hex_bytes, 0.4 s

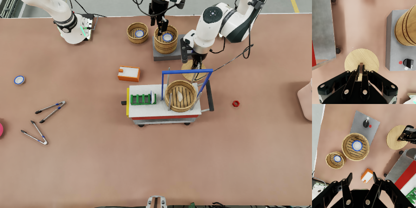R -14 683 658, -14 98 -10, 46 -3 -89, 74. L 194 820 519, 0 100 0, -2 0 100, 13. Camera 933, -2 94 35, 100 2 0

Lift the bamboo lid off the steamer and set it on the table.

97E7718F67E76F17B52C47A77B998A800800800FFF
